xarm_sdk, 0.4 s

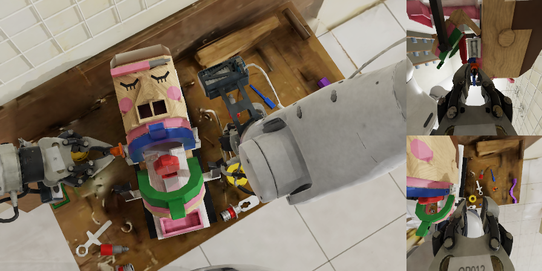R 395 -119 267, 46 5 -88, 16 -99 3, 32. L 412 103 231, 0 -93 -38, 100 0 1, 13. Camera 175 1 1114, 25 -6 -97, -25 -97 0
right.set_servo_cartesian([395.0, -119.3, 267.3, 178.2, -27.8, 9.8])
right.set_gripper_position(213)
left.set_servo_cartesian([412.1, 102.8, 231.3, 178.7, 68.0, 88.7])
left.set_gripper_position(88)

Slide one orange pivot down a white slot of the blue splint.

right.set_servo_cartesian([395.0, -119.3, 267.2, 178.2, -27.8, 9.7])
right.set_gripper_position(217)
left.set_servo_cartesian([413.4, 96.7, 227.1, 178.9, 68.5, 89.4])
left.set_gripper_position(0)
